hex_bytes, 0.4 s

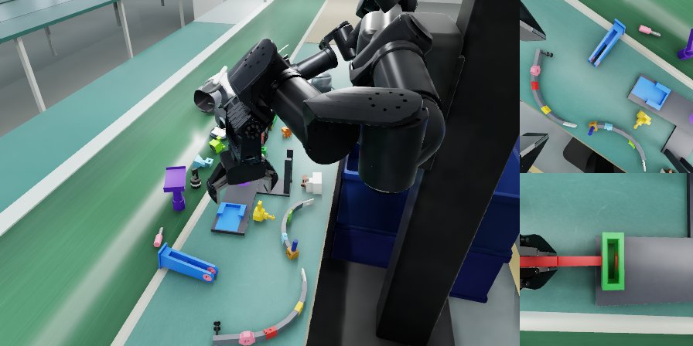R 5 765 1318, -3 98 -19, -99 0 16, 12. L -38 526 651, -4 99 10, 94 0 34, 107. Camera 788, 0 57 82, 100 0 0

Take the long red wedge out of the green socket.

7D38007FC800800800FFF800800800800800800000
